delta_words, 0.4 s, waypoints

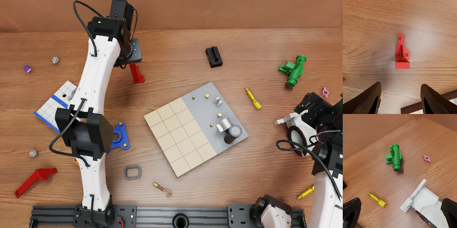R 416 627 262, 34 58 74, 82 20 -53, 94. L -143 702 464, 1 95 30, 98 -6 17, 45. Camera 888, 0 93 36, 100 0 0

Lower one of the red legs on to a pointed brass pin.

R right 0 L right 1 down 25 near 1 tipnear 3 tipleft 3 close 1
